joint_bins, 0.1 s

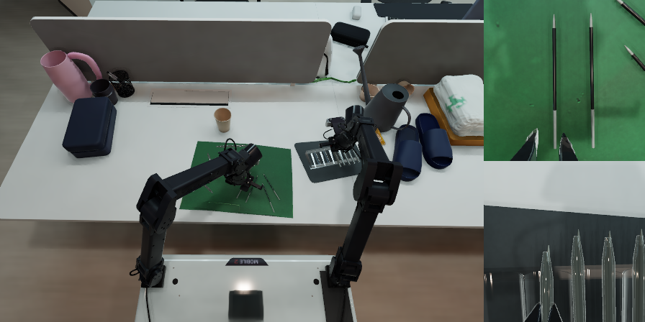R joints -8 120 100 -52 -7 -18, 474 -359 53, 27 7 -96, 18 -98 -2, 8. L joints -45 113 91 -55 -6 -17, 311 16 60, 17 -8 -98, -46 -89 -1, 17. Camera -102 11 958, 49 0 -87, 0 -100 0

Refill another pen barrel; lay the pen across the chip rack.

128 129 126 131 128 127 0 128 128 128 128 128 128 51
